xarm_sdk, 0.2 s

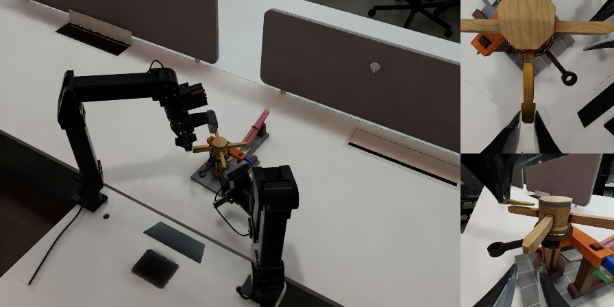R 221 -42 105, 40 91 -7, 92 -40 1, 24. L 224 82 167, 11 -13 -99, -75 -66 0, 15. Camera -491 -472 1125, 58 33 -74, 50 -86 0
right.set_servo_cartesian([220.9, -41.6, 105.4, 169.7, -85.7, 76.5])
right.set_gripper_position(229)
left.set_servo_cartesian([223.5, 82.5, 166.9, -180.0, -9.8, -48.5])
left.set_gripper_position(148)

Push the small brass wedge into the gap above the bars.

right.set_servo_cartesian([220.9, -41.5, 105.3, 169.7, -85.7, 76.4])
right.set_gripper_position(234)
left.set_servo_cartesian([225.9, 79.0, 165.5, -180.0, -9.7, -48.9])
left.set_gripper_position(0)
